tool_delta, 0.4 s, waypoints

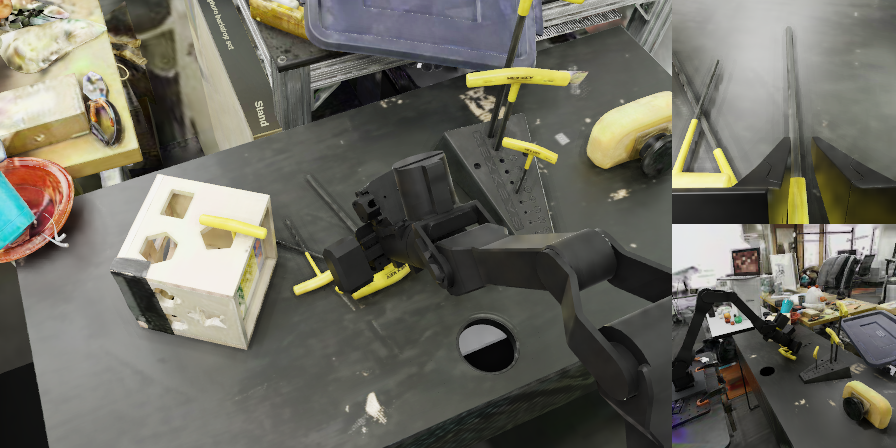R 44 749 494, -41 70 59, 82 1 57, 13. Camera 783, 0 83 56, 100 0 0

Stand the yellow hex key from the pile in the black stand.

R495500525501501498501
